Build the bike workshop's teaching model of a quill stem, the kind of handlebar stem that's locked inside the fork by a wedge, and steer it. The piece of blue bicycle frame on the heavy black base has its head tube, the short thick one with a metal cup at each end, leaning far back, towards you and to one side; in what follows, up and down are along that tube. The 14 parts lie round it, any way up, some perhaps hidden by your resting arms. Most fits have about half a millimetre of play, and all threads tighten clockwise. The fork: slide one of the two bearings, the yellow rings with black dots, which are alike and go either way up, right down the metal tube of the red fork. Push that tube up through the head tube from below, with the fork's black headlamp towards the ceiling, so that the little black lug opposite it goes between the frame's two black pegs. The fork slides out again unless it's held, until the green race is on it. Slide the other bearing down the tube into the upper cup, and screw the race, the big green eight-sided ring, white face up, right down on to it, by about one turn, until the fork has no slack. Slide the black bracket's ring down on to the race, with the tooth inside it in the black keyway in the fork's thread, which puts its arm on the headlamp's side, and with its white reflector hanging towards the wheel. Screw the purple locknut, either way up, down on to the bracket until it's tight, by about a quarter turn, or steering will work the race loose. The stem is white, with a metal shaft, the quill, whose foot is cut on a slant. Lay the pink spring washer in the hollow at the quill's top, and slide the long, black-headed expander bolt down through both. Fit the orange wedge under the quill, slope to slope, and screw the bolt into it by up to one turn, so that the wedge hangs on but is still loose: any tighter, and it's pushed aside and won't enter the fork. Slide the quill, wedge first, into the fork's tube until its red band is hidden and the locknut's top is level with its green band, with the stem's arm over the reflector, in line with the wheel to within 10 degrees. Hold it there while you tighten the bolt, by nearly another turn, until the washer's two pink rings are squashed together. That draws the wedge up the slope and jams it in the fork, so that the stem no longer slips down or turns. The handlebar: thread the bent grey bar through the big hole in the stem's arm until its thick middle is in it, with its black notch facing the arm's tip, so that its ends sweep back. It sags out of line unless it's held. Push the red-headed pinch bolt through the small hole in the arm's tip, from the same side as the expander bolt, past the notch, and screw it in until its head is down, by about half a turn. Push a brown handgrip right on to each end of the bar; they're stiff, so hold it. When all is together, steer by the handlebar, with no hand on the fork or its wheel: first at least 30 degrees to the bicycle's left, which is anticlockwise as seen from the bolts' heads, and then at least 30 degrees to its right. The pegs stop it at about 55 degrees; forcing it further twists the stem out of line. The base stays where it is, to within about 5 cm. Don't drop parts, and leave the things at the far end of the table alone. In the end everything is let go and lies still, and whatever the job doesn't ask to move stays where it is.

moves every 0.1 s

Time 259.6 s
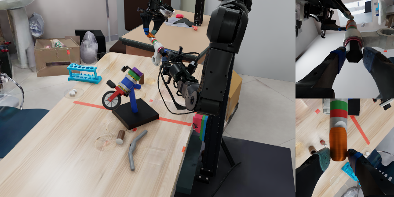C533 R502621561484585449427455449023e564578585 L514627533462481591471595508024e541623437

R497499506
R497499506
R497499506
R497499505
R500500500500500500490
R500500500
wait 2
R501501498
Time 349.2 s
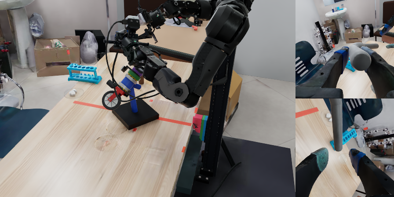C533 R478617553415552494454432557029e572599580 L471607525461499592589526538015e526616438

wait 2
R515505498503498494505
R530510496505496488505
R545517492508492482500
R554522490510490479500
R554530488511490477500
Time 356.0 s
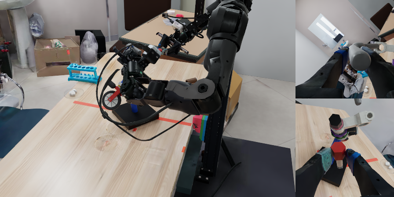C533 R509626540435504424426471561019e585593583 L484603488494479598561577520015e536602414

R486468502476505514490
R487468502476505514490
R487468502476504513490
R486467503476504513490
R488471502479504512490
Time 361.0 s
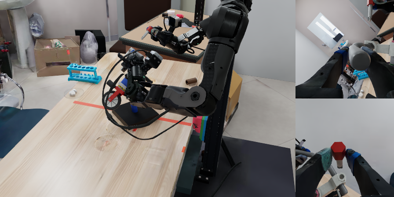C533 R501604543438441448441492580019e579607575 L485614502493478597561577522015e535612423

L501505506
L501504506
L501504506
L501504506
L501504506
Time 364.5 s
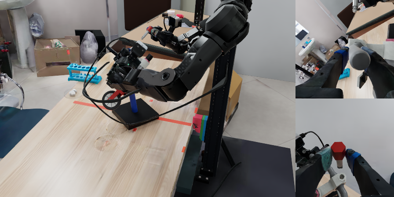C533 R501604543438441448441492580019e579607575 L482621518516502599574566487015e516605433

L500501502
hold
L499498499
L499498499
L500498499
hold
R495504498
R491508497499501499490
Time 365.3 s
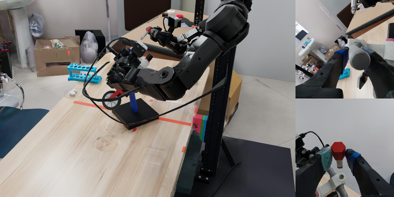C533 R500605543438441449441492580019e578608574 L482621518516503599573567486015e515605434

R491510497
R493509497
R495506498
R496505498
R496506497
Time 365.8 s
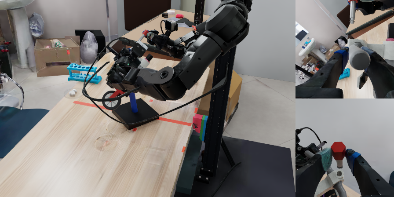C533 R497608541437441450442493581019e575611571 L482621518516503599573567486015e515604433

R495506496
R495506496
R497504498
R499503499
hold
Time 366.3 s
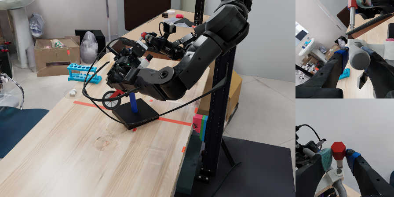C533 R495610540437441450442493581019e573612570 L482621518516503599573567486015e515604433

hold
hold
L500501500500499498490
L500501500500497496490
L500502500500501501490
L499501500501505507490
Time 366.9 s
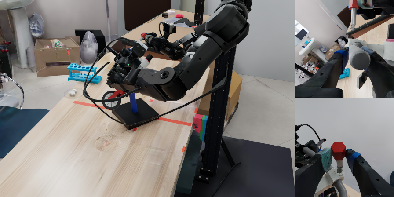C533 R495610540437441450442493581019e573612570 L482621518517502599573567486015e516605433

L499502501500502503490
L499502502499497496490
L501502502499498497490
hold
hold
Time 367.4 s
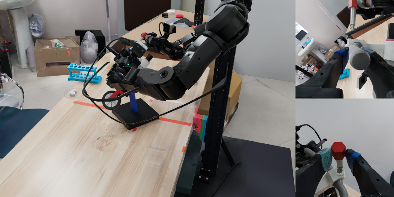C533 R495610540437441450442493581019e573612570 L482621519516503599573566486015e515604434

Le497496499
Le497496499
hold
hold
hold
R499502499
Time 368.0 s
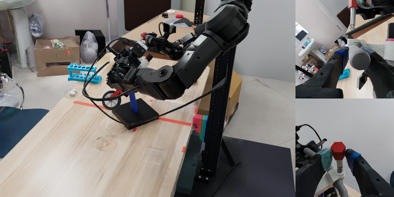C533 R495610540437441450442493581019e573612570 L482621519516503599573567486015e515604434

R497504498
R496506497
R497504498
R499502499
hold
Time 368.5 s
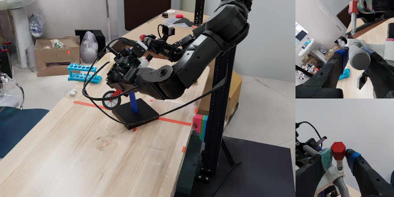C533 R494612539437441450442493581019e571613569 L482621519516503599573567486015e514604434

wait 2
R499502499
R497503499
R496504498
R496503498
R496504497
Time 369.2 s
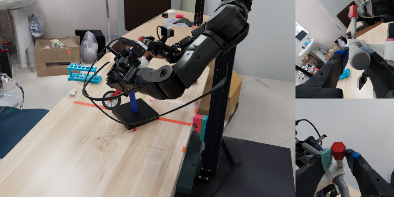C533 R493613538437441450442493581019e570614567 L482621519516503599573567486015e514604434

R496504497
R496505497
R495506498
R495506498
R496505498
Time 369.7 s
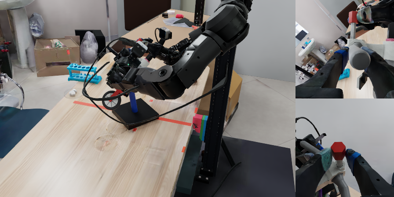C533 R491615537438440450442493581019e567615565 L482621519516503599573567486015e514604434

R496505498
R495506498
R495506498
R495505498
R495506498
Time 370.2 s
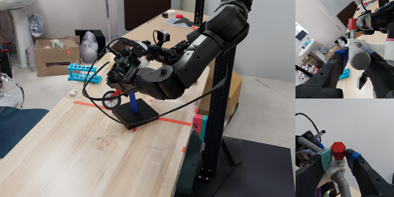C533 R489617536437440450442493581019e564616563 L482621519516503599573567486015e514604434

R496505498
R496506498
R495506498
R495506498
R498504500
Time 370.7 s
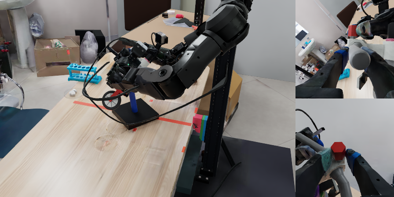C533 R487619535438440450442493581019e561617560 L482621519516503599573567486015e514604434

R499502500
R499502500
R499502500
R499502500
R499502500
R499502500
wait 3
R500500500
hold
hold
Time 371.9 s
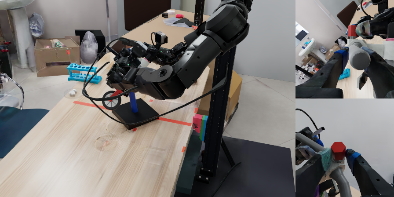C533 R487618535437440450441493581019e562617561 L482621519516503599573567486015e514604434

hold
hold
R500500500499500501514
R500500500499500501513
R511507508502500501510
R522512517504500502500
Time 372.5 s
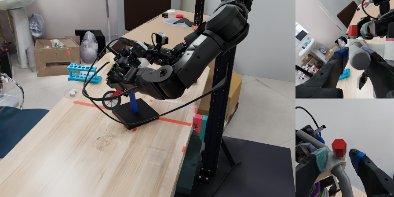C533 R488620535438441449441493581030e562617560 L482621519516503599573567486015e514604434

R520508517513500501500
R512497510520500502500
R506483503523499504500
R503478498525499504500
R502477498525498505500
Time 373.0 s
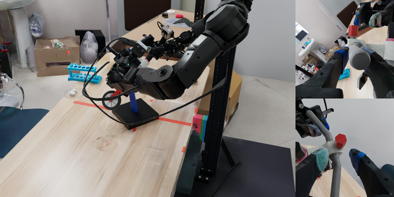C533 R493620538437464432442464573030e570609572 L482621519516503599573567486015e514604434

R502477498525498505500e513481518
R501481498525498505500e512482514
R502482499524498505500
R502488498525498504500
R501487498525498504500
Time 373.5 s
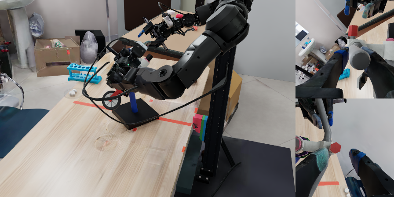C533 R493614537439500421444430544030e576598580 L482621519516503599573567486015e514604434

R501488497525498503500
R502488497525498504500
R502490497525498504500
R502493497525498503500
R501495496525497503500
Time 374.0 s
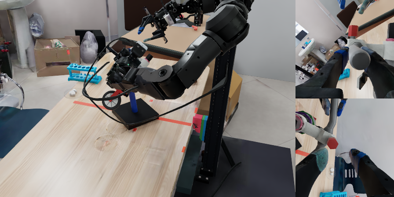C533 R493613536438531428446416510030e578591584 L482621519516503599573567486015e514604434

R501497496526497503500
R501499496526498503500
R502502496525498502500
R502503496521497502500
R502502495518497501500
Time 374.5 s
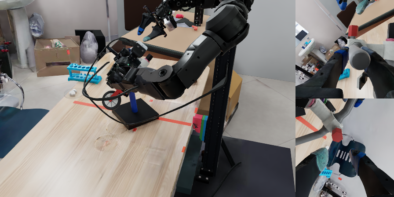C533 R493614536437558448450419470030e575588585 L482621519516503599573567486015e514604434

R502502495513498500500
R502501494509498501500
R502501496504498500500e496491502
R502500495e497491502
hold
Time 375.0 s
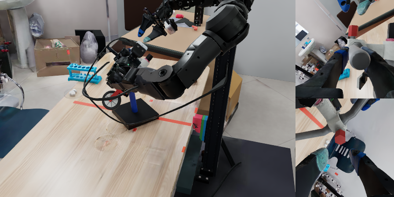C533 R493616535437564457451424458030e573586585 L482621519516503599573567486015e514604434

hold
R501500498
R501500498
hold
hold
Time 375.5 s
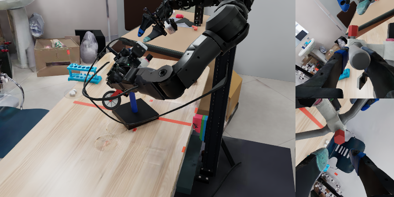C533 R493616535437564456451424458030e573586585 L482621519516503599573567486015e514604434

hold
hold
hold
R500500500505495503500
R500501499510490506500
R499501499512488508500
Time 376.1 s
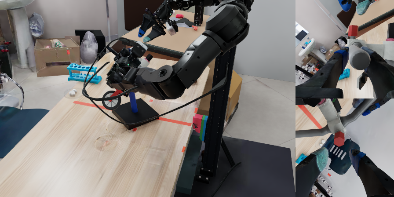C533 R494616534438565456458425449030e572585585 L482621519516503599573567486015e514604434

R499501500512488508500
R499501501512489507500
R498501501513489507500
R498500501512489508500
R498500500512489508500
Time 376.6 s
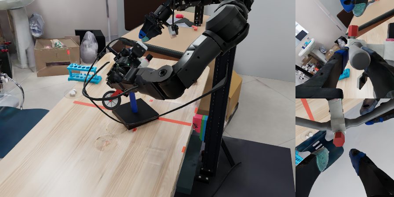C533 R494617535438566457484436425030e572584585 L482621519516503599573567486015e514604434

R499501500512488507500
R499501499512488507500
R498501500512489507500
R499501499512488508500e499506499
R499500499512488508500e499507499
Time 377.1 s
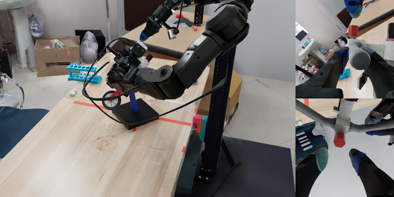C533 R494618535438567458507452413030e571583585 L482621519516503599573567486015e514604434

R499500499512489507500
R497502498511489507500
R495504496511489507500
R494507496506494504500
R493506496
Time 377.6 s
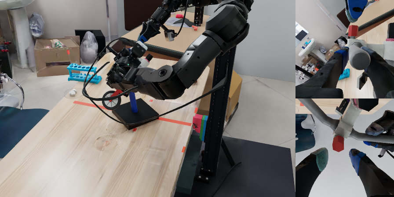C533 R492620534438567459527469409030e569584585 L482621519516503599573567486015e514604434

R494506497
R495506497
R495506498
R495505498
R496505498
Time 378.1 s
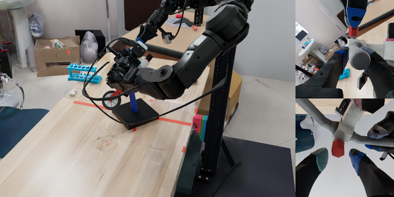C533 R490622533438567459527469409030e566586584 L482621519516503599573567486015e514604434

R498503499501500500470
R499502500501500500470
R499501500500500500484
R499501500500500500485
R499501500500500500485
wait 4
R500501500486515491490
R500500500471529482490
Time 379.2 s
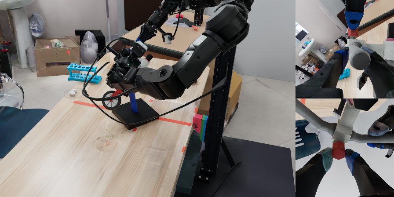C533 R489622532439567459518461410017e565587584 L482621519516503599573567486015e514604434

R501501500466534479490
R500501500466534478490
R500501500467534478490
R500501500467534479490
R500501500467534479490
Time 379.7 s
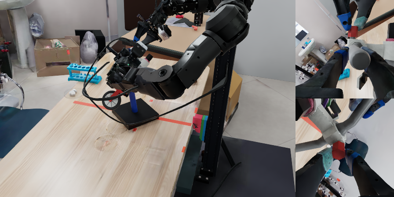C533 R488620531438565456443424469017e566592582 L482621519516503599573567486015e514604434

R500502501467533478490
R500501501467533479490
R500501500466534479490
R499502499466535478490e499503499
R498502499467534478490e498503498
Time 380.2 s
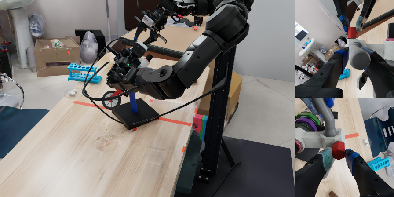C533 R485619531436563456425460552016e566596580 L482621519516503599573567486015e514604434

R499503500467534478490
R500502499466534478490
R500501500473527483490
R500500500481519488490
R501500500484517490490
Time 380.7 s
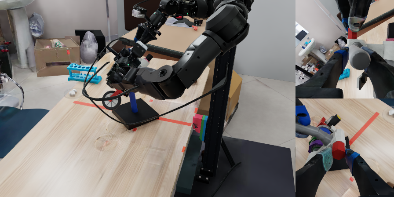C533 R484620533434563458454511588016e566599579 L482621519516503599573567486015e514604434

R501500500483517490490
R500500501483517490490
R500500501484517489490e500519487
R500500500484516490490e499522484
R499500499482517490490
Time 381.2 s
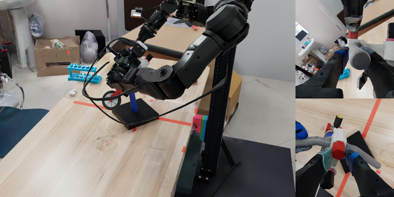C533 R484620534434563460489545589016e566606574 L482621519516503599573567486015e514604434

R500500500500500500490
R500500500500500500490
R500501501497503498490
R500501501498503498490
hold
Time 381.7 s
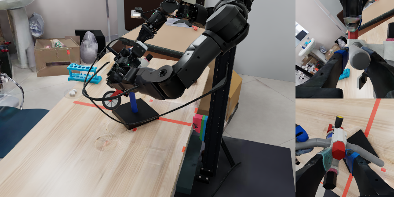C533 R484620534434563460491547588016e566607574 L482621519516503599573567486015e514604434

hold
R500500500499501500514
R500500500499501500513
R500500500500500500510
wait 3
R512494508501499499500
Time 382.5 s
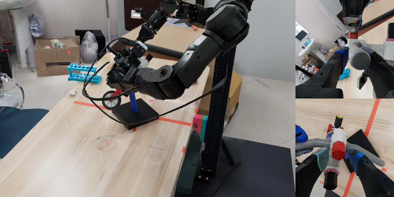C533 R484621534434563460493548588027e566607573 L482621519516503599573567486015e514604434

R524489515502499498500
R538494525506496496514
R548503528509492492514e538490510
R552513532512492490507e541489506
R550516530511492491500
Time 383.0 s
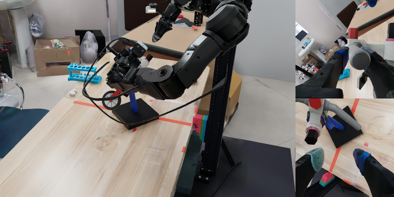C533 R505621547446575462488538592041e583600579 L482621519516503599573567486015e514604434

R550526530512491489500
R547531531513490489500
R545537529512490488500e528491495
R542540529512491488500e522504490
R539543527510492488500
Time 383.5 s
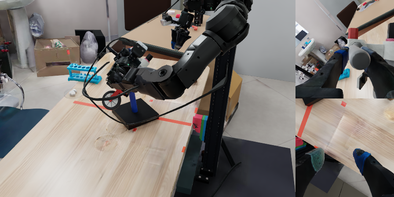C533 R525636559465589471477522595041e598592580 L482621519516503599573567486015e514604434

R538543528511491488500
R535547527511492489500
R532549526511492489500
R529553521509492489500
R524554521509492490500
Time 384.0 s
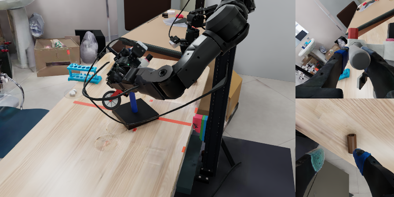C533 R542663574488599489463506593041e601593578 L482621519516503599573567486015e514604434

R519548518508494491500
R516542515506495492500
R510530510504496495500
R507521507503497497500
R503510504
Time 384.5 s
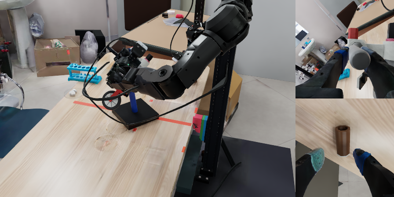C533 R548679580498600497457502590041e598602574 L482621519516503599573567486015e514604434

R502503501e497498503
Re498497503
hold
hold
hold
R497508503
